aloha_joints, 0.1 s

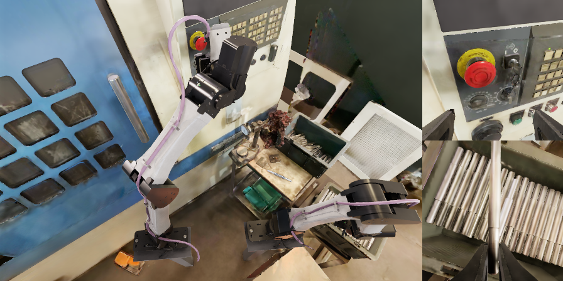R joints -96 119 40 8 -27 -65, 42 -544 105, 43 -34 -84, -47 -87 11, 9. L joints -49 105 135 -49 -58 -16, 386 -20 688, 97 17 -17, 18 -98 0, 66. Camera -145 14 1046, 56 -2 -83, -8 -100 -3
[-0.858, 1.833, 2.353, -0.854, -1.011, -0.287, 0.73, -1.677, 2.079, 0.702, 0.139, -0.476, -1.135, 0.10]

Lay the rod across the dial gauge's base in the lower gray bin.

[-0.858, 1.833, 2.353, -0.854, -1.011, -0.287, 0.74, -1.765, 2.110, 0.894, -0.063, -0.408, -0.992, 0.00]
